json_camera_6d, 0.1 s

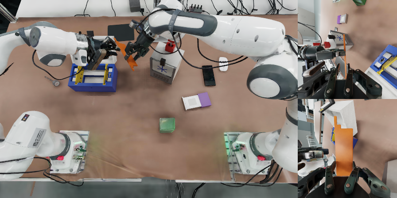R -99 -221 813, -60 56 58, 64 -11 76, 60. L -171 -249 771, 64 -11 76, -60 54 58, 28. Camera 933, -2 -31 -95
{"right": {"position": [-0.099, -0.221, 0.813], "rotation": [-0.487, -0.823, 0.291, 0.639, -0.109, 0.761], "gripper": 0.060}, "left": {"position": [-0.171, -0.249, 0.771], "rotation": [0.475, 0.832, -0.285, -0.602, 0.544, 0.584], "gripper": 0.028}}

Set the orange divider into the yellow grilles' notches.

{"right": {"position": [-0.100, -0.221, 0.814], "rotation": [-0.483, -0.826, 0.291, 0.643, -0.108, 0.759], "gripper": 0.019}, "left": {"position": [-0.165, -0.248, 0.777], "rotation": [0.476, 0.831, -0.286, -0.601, 0.545, 0.584], "gripper": 0.028}}
